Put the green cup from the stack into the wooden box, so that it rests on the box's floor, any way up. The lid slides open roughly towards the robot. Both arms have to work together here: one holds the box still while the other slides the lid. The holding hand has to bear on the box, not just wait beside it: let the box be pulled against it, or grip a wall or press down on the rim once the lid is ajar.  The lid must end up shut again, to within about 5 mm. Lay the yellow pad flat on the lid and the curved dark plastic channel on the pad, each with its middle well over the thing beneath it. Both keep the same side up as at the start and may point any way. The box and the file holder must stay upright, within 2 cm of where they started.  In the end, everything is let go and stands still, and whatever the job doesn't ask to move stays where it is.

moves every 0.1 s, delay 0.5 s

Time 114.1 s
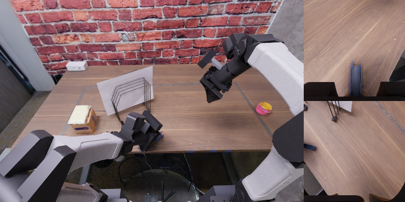C546 R559607354466589530561496579059 L497656330558567546562501421023

L500500500500500500495
L500489500500500500495
L500479500500501500505
L500470500
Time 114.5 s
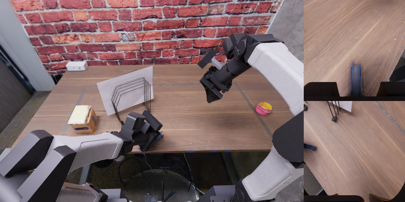C546 R559607354466589530561496579059 L497656330558567547562501422018

L502462502
L501472501
L499486497
L497498494497500501500
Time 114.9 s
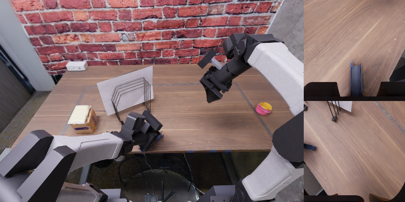C546 R559607354466589530561496579059 L497655329557568546562500422018

L497500494497501501500
L499498497
L500497499
L501495500
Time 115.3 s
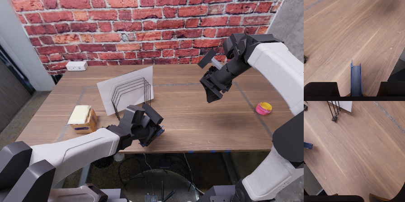C546 R559607354466589530561496579059 L498646331559565548562502422018

L501495501
L502494502
L502495502
L502497502
